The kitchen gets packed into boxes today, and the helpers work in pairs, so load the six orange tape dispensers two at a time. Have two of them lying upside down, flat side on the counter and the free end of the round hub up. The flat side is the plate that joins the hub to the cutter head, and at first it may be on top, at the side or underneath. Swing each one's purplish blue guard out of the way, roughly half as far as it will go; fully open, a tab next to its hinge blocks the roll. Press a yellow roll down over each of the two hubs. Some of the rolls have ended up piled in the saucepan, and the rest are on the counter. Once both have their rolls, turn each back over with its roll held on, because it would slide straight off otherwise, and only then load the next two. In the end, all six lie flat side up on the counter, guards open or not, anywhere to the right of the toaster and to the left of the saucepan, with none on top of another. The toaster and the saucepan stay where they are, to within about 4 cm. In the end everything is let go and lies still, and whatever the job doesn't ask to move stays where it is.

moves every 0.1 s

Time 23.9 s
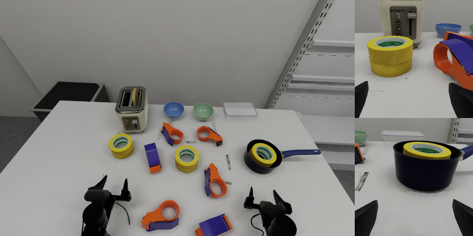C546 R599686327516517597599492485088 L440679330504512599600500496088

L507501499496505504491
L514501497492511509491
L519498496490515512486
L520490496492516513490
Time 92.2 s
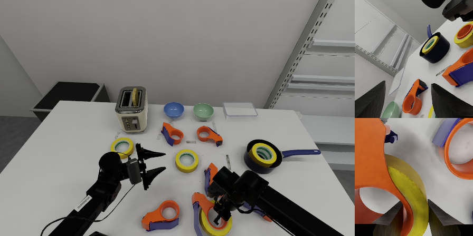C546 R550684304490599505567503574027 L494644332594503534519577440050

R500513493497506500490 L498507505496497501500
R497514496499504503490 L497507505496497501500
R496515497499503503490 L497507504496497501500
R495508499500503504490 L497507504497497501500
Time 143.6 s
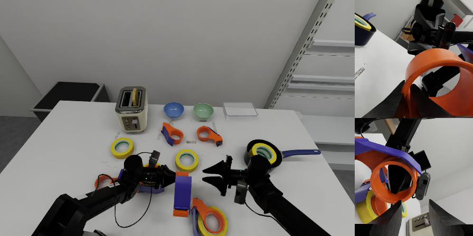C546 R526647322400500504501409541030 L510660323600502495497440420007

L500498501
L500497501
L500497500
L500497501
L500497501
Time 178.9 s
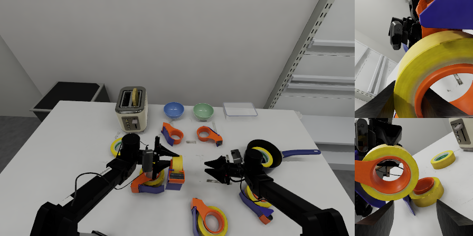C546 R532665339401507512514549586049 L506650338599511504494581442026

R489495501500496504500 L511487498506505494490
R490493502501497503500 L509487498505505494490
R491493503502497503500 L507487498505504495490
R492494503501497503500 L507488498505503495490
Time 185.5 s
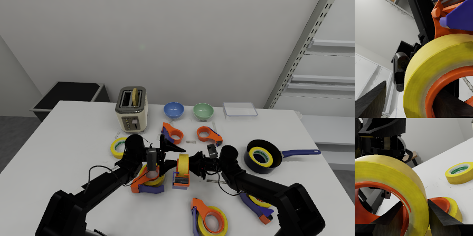C546 R508662342400500505504544589027 L511644337600500497498586448049

R513498500 L477503500
R519502507497502497490 L470503500497498501500
R519505513495504494490 L472504498493496501500
R513509524493509490490 L480506495487494501500
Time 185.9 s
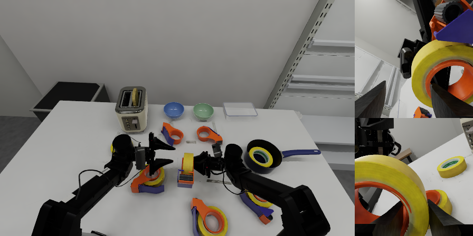C546 R514665346401506509511548587027 L501643337600500502501584446049

R507509533493512488490 L488508494481492501500
R506512535492514486490 L493509495481491501500
R507516533491514485490 L495509498484491501500
R510516527492512484490 L496510500487494502500
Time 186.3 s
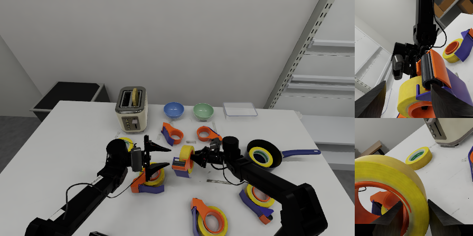C546 R516671357406523523532551580027 L498642335599501510506574433049

R512515523492510484490 L497510500490496502500
R514514518492508484490 L498510500492496501500
R516513514492507483490 L498508499494496501500
R518512508493505483490 L498508499493497501500
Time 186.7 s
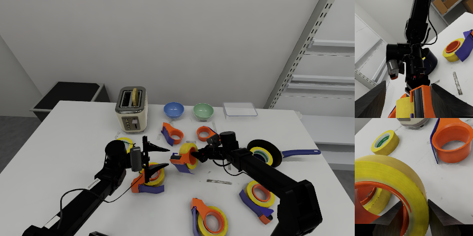C546 R523680365419550531556547568027 L497643335599503516510568427049

R519511505493504483490 L498508498493497501500
R520509501492502482490 L498509499493497501500
R522507498492502482490 L498509499493497501500
R523505493491500483490 L498510499493497501500
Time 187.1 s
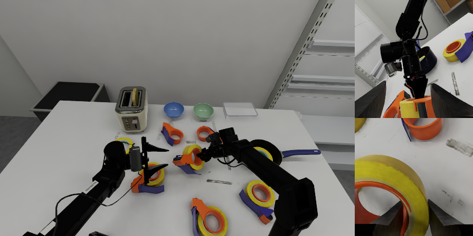C546 R530685366435570529568538563027 L496643335598504519512564424049

R524504490491499483490 L498509499493497501500
R525502486490498483490 L498509499493497502500
R526500484490497483490 L498509498493497502500
R527497481489496484490 L498509498493497501500
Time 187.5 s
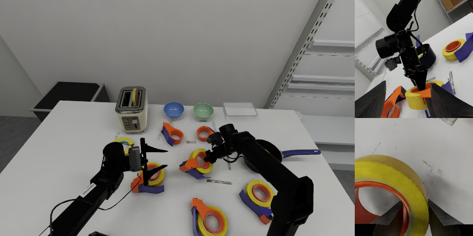C546 R542687361456588518575525561027 L495643334597506523515559420049

R527496479489496484490 L498508499494497501500
R528493477488495484490 L498509499493497501500
R528491475488494484490 L498509498493497501500
R529490473487494484490 L498509498493497501500
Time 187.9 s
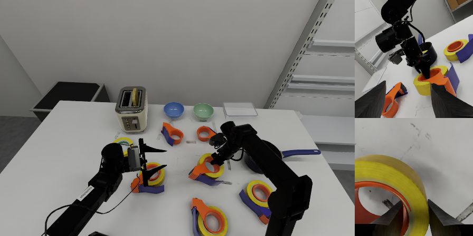C546 R553685355477597504575515564027 L495643334596507527519554418049

R529490471487493484490 L498509498493498502500
R527499472487494486490 L499510499493498502500
R525508474488495487490 L499508499494497501500
R516507482492497493490 L499505499497498501500
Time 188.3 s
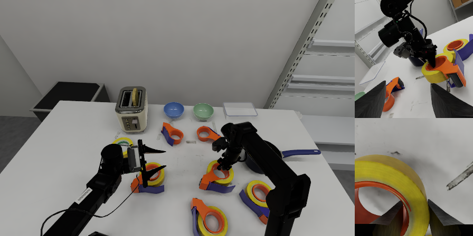C546 R562686348495600492572509569027 L494643334595509530522549415049

R507511489495499497490 L499506498497499501500
R501514493497501500490 L499507499496499501500
R500515494 L499506499496498501500
R500508495 L499507499497499501500
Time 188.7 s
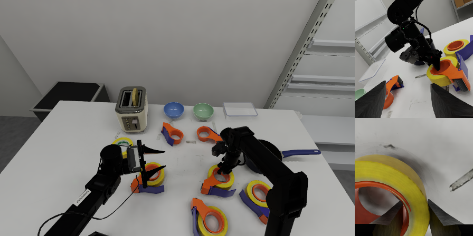C546 R564693347498599489571509570027 L493643333595510531523546414049

R499505496 L499507499497499501500
R500504495 L499507499496499501500
R500505494 L499507499496498502500
R500502494497501501490 L500507499497499502500
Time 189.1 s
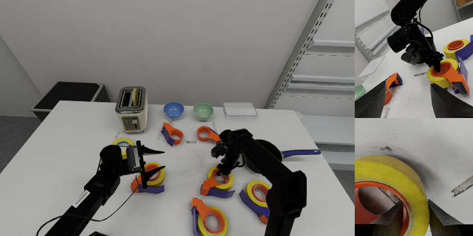C546 R564696347498599490571509570027 L493644333594512532525543413049

R500501495 L500506499497499501500
R500502494498501501490 L499505499497499501500
R500505494498502501490 L499505499497499501500
R500503494497502501490 L500505499497499501500
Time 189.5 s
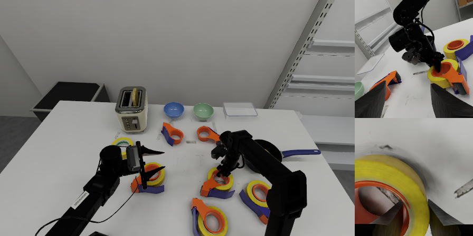C546 R564697346497599489571510570027 L493644333593513534526541412049

R500500496498501501517 L499504499497498501500
R500500497498501501517 L499504498496498501500
R500500496498501500514 L499505499497499501500
R501500495 L500505499
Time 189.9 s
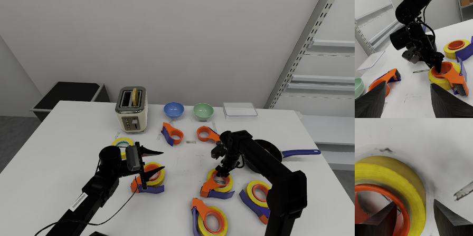C546 R563697347496599490571510570042 L492644333593514535528538412049

R501500495497502500500 L500505500
R501500495497502500500 L500505500
R501500495 L501505500
R502500495 L500505500
R502500495 L500504500
R501500496 L501504499
R501499496 L501504499
R501499495 L500505499
R501499496 L500505499
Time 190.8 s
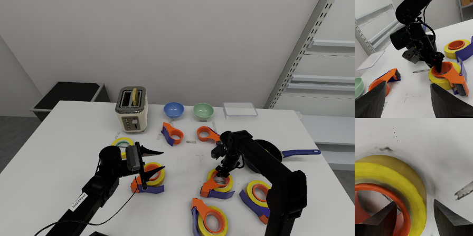C546 R563698346496599489571510569042 L492644333593514535528538412049

R501499496 L500505500
R501499496 L500505500
R501499496 L501505499
R501499496 L501505499
R501499496 L501505499
R501499497 L500505499
L500505499
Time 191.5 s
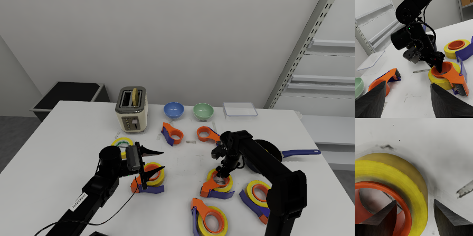C546 R564698345496599488572511569042 L492644333593514535528538412049

L501505499
R501484502 L501505499
R501468503 L500505500
R515465501501502499500 L500505500
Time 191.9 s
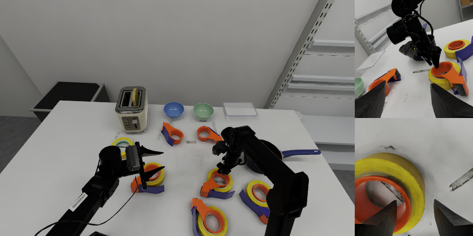C546 R564690347495599489572511568042 L492644333593514535528538412049

R528472497501504499500 L500505499
R538484495501506498507 L501505499
R539492494502506498507 L501505499
R536498493502505498500 L500505499
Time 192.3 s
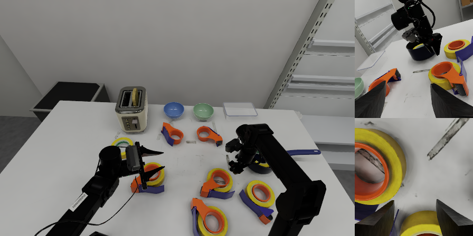C546 R576684345495599490578510562048 L492644333593514535528538412049

R536500492503505498500 L500505499
R536500490504506498500 L500505499
R535499490504506498500 L500505500
R534500488503506498500 L501505500
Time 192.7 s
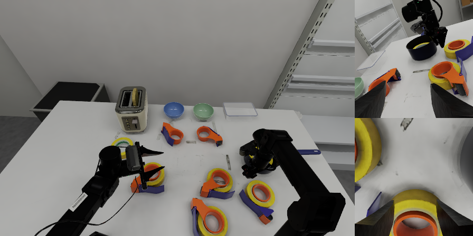C546 R589684340496600494583507555049 L492644333592514535528538412049

R533501486503506497500 L501504499
R531501486503505497500 L501504499
R520500492502503498500 L500504499
R516501493502502498500 L500504499
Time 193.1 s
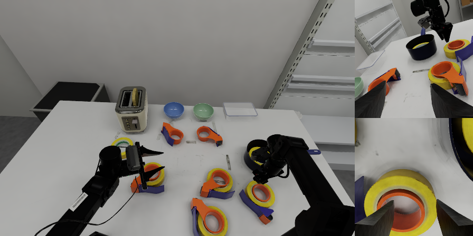C546 R600685334497600496588504547049 L492644333592514535528537412049

R515502492502502498500 L500504499
R516501491502503498500 L501504499
R513501493 L501504499
R510501495501501498500 L500503499
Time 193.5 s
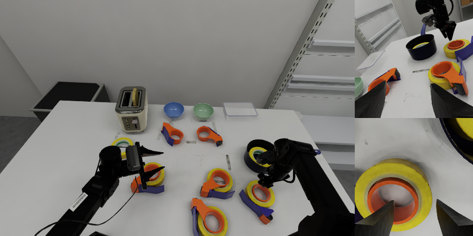C546 R605685331498600497590503544049 L492644333592514535528538412049

R508500496 L500503500
R508500497501501499500 L501503499
R508500496501501499500 L501503499
R508500496501501499500 L500503500
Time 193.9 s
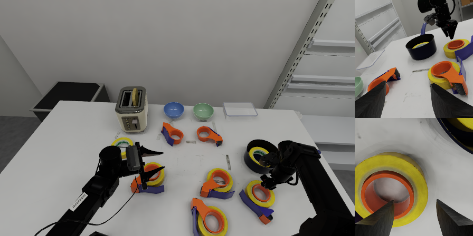C546 R608685329499600498591502542049 L492645333592514535528537412049

R507500497 L500503500
R505500499 L501503499
R502500500 L501503499
L500503499
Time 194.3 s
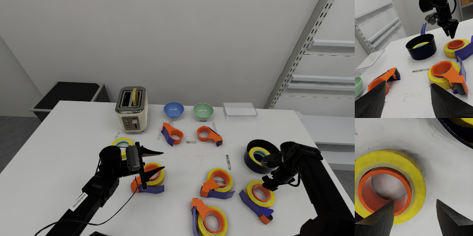C546 R609686328499600498591502542049 L492645333592514535528537412049

L500503499
L501503500
L501503500
L500503499
L500503499
L501503499
L501503499
L500503500
L500503500
L501503499
L501503499
L501503499
R501510501 L500503500
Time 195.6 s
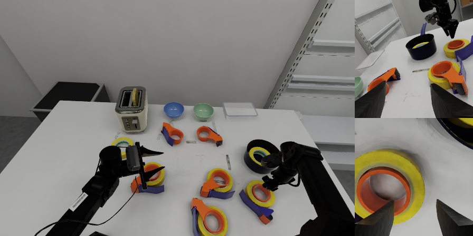C546 R609685328500600498591501542049 L492645333592514535528537412049

R502521501501500499500 L500503500
R502525501 L500502499
R502524502 L501502499
R502517503 L501503499
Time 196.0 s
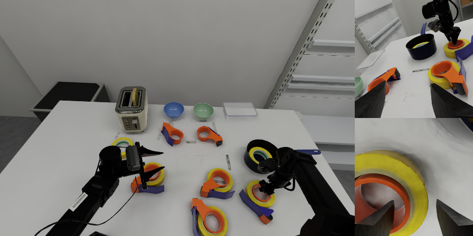C546 R609695328500600499590500543049 L492645333592514535528537412049

R502511503 L501503499
R501505502500500500460 L501503499
R501502501500500500460 L500503500
R501501500500500500464 L500503500
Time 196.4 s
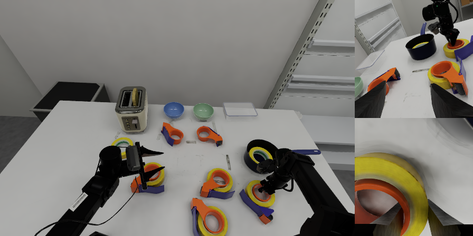C546 R609697328500600499590500543027 L492645333593514535528538412049

R501501500500500500474 L500502500
R501501500500500500474 L500502500
R501501500500500500474 L500502500
R500486501 L500502500
R498471501500500501490 L500502500
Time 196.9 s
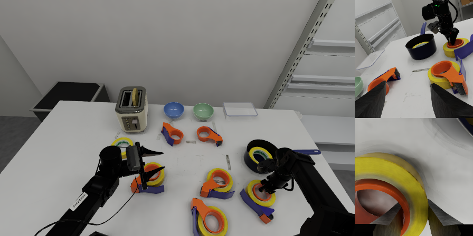C546 R610694329501600500590499543027 L492645333592514535528538412049

R497470500 L500502499
R483473498501499508490
R472474499502498513490
R469475502503497515490
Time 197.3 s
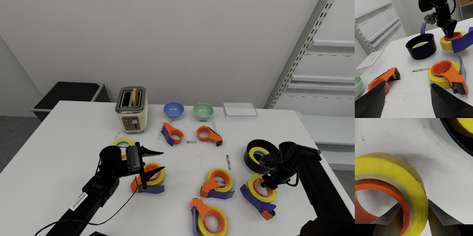C546 R605685330494600502589505545027 L492645333592514535528538412049

R467476502504497516490
R464477502504497517490
R467479502504497516490
R465481503504497517490
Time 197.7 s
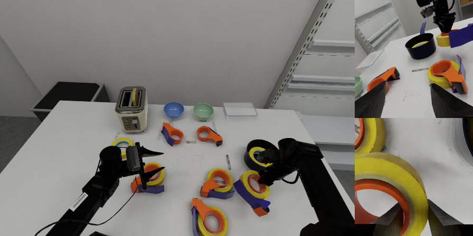C546 R595679331478597506586516549027 L492645333593515535528538412049

R461481503504496519490
R466483503504497516490
R464484503504497518490
R461485504505497520490
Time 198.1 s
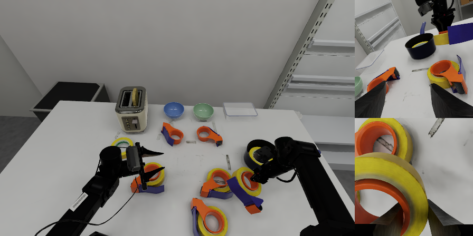C546 R584675333462592508579528554027 L492645333593515535528538412049

R467487503504498517490
R465489503504498518490
R459491504505497520490
R466490504504497518490
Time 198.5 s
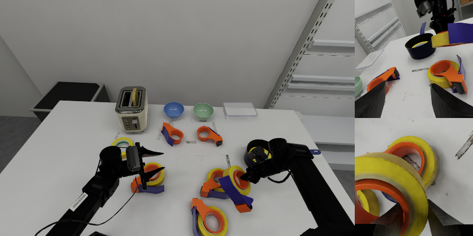C546 R573675333447584510571538559027 L492645333593515535528538412049

R465488504504497519490
R460489505505497521490
R466489503504497519490
R465485504504497520490 L503500503506504500500
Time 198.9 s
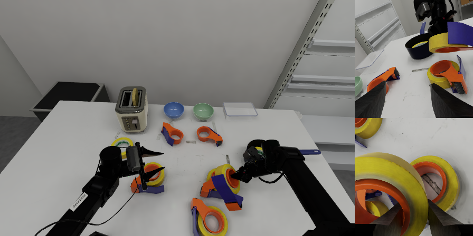C546 R563675335434574512562545564027 L492645333593514534527538412049

R460485504505497522490 L505501505512508500500
R467485503504497519490 L504499504511506500500
R466483504504497520490 L504497503513507499500
R461483504504496522490 L506498505515508499500
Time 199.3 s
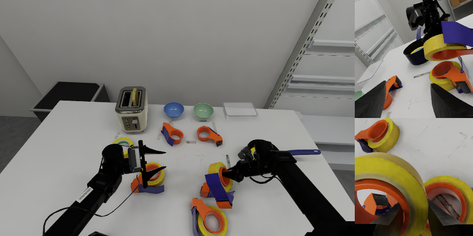C546 R552674336423562513553551568027 L494646334596510527519550415049

R467483502503496519490 L504499504511506499500
R467480503504496521490 L504498504512506499500
R462480503504495523490 L505499505515508499500
R469480501504495519490 L503500504511506500500
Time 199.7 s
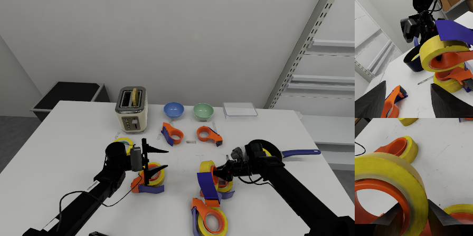C546 R542673338414549513542556571027 L496646336598506520513560421049

R469477502504494520490 L503498504512507500500
R464478502504493522490 L505497505515509499500
R471479500504494519490 L504497505512506499500
R473477500504494518490 L503496504512506499500
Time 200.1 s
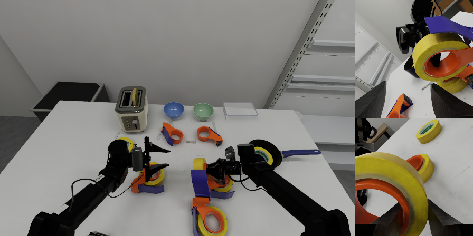C546 R530670340406531512528559576027 L498647337599503510505572431049

R473478500504494517490 L504496505512506499500
R472478499505493517490 L504498505511506500500
R483481498503494512490 L502497503508503500500
R486483498503495510490 L502498502506503500500
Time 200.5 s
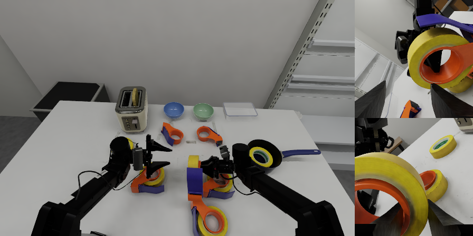C546 R522667341402517510518559578027 L499646338600501504501580439049

R486485497503495510490 L502499503505503499500
R486486497503495509490 L503499504505503499500
R489486498504495508490 L502498503505503500500
R490488498503496507490 L502498503504502500500
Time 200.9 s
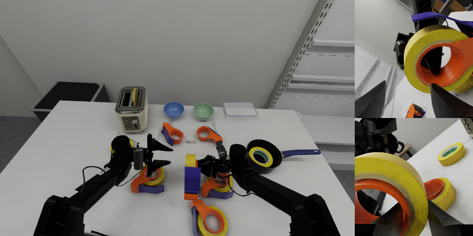C546 R518665341401509507511559580027 L499646338600501500500583444049

R491489498503496506490 L502499503503502500500
R491489498503497506490 L502500503503502500500
R491489499503497506490 L502498503504502500500
R493490499503498505490 L501499502503501500500
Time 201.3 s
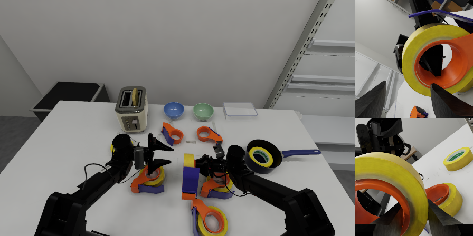C546 R515664341400503505506558581027 L500646339600501497498586449049

R497491499502498503490 L501499502
R498492499502499502490 L501500502
R499493499 L501500502
R499493499 L500499502
R499493499 L500499502
R499493499 L500500502
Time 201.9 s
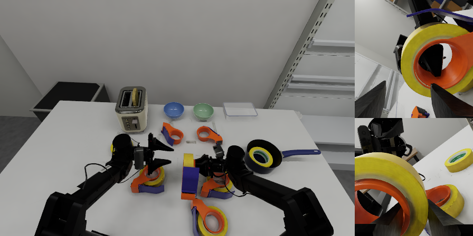C546 R515664341400502505505558581027 L500646339600501497498586449049

R499493499 L500499502
R499494499 L500499503
R499495499 L500500503
R499497500 L500500502
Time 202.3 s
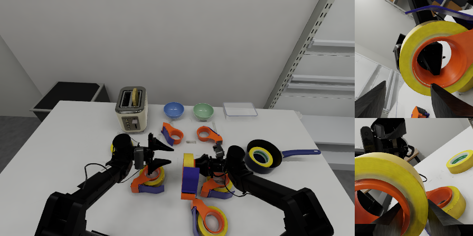C546 R514663341400501504504558582027 L500646339600501497498586450049

R500497500 L500499502
R500498501 L500499502
R500498501 L500500502
R500498501 L500500502
R500498501 L500499502
R500498501 L500499502
R500498501 L500500502
R500498501 L500500502
L500499502
L500499502
L500500502
L500500502
L512498500
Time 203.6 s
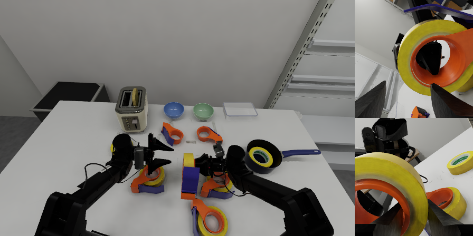C546 R514662341400501504504557582027 L501646338600501496497586449049

L524496498501499502500
L520497499
L517499501501497502500
L518500502
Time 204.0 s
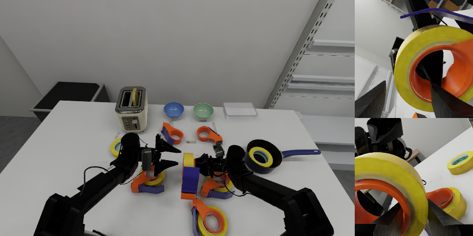C546 R514662341400501504504557582027 L508646337600503496495587451049

L517498502
L514499503
L512500504
L511500504
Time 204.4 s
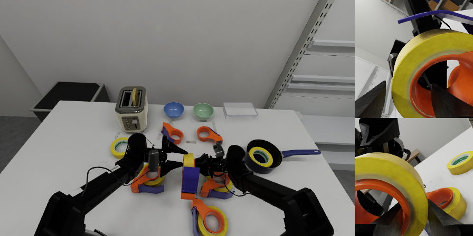C546 R514662341400501504504557582027 L514646336600503496495587451049

L510500504
L509499504
L506499504
L505499504
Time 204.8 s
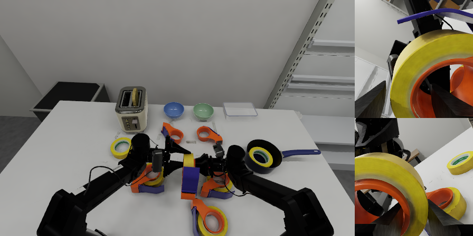C546 R514662341400501504504557582027 L516646336600503496495587451049

L507500504
L507499504
L504499504500499500460
L502499504500498500460
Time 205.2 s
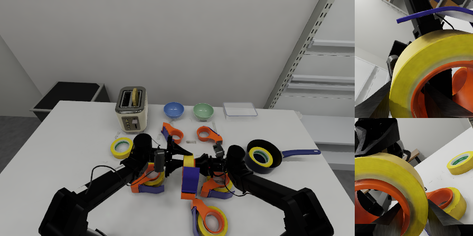C546 R514662341400501504504557582027 L518646336600504496495587451035

L501500503500498500465
L501501503499499500473
L500501502499499500473
L500501502499499500473
L500501503
L500501503
L500501503
L500501503
L500501503
